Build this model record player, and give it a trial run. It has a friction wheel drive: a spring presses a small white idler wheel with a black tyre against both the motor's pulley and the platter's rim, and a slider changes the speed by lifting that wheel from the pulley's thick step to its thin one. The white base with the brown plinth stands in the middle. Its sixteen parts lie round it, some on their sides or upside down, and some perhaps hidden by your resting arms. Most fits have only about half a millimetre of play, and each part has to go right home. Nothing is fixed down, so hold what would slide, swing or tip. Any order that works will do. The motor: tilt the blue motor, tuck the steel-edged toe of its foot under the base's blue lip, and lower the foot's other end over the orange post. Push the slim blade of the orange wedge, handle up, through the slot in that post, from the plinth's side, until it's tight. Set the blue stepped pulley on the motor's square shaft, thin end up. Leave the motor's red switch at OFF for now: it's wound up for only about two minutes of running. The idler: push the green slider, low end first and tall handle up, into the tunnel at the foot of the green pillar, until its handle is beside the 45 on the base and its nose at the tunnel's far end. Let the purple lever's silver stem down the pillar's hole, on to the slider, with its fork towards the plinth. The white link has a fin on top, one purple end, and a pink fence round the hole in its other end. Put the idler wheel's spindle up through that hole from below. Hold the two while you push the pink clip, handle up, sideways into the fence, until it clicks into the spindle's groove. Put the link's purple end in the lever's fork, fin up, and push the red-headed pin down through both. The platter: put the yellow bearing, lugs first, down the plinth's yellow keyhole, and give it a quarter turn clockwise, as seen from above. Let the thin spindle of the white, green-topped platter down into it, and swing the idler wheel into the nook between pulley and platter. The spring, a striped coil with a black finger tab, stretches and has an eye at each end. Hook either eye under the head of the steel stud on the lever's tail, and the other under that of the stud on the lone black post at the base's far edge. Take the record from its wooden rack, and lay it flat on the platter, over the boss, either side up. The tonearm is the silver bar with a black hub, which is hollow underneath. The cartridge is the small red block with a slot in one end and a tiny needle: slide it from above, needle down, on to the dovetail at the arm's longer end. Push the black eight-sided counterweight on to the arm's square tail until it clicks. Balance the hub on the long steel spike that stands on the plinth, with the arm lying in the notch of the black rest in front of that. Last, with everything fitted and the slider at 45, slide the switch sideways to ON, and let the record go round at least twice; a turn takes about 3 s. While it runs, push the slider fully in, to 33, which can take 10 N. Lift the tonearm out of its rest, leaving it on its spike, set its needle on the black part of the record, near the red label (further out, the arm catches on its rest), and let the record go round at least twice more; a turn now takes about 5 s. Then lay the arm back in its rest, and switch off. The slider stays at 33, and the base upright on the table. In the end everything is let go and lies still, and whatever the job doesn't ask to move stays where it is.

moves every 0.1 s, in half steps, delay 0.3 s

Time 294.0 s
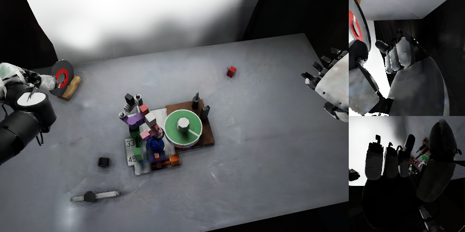C565 R582605314478596515564526427035 L411633342529534589405500531017

L500516500
L500516500
L502514498
L502508498
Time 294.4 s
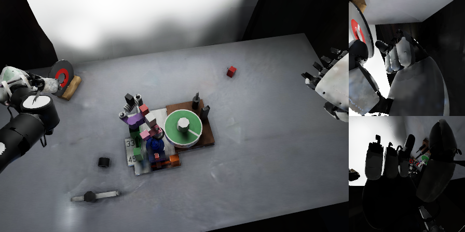C565 R582605314478596515564526427035 L411637342529534589405500531017

hold
L500500500500500498485
L500500500500500498485
L498500500500500500492
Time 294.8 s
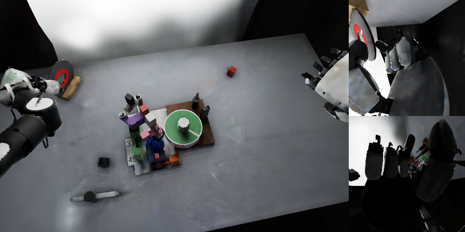C565 R582605314478596515564526427035 L411639341529534589405500531017

hold
hold
hold
hold
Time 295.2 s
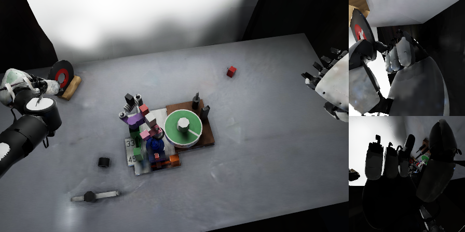C565 R582605314478596515564526427035 L411639342530534589405500531002

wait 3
L500474500
L500448500
L504424501506500485500
L506410503512500472500
L505412497511502465500
L507416495514504464500
L513426492514506462500
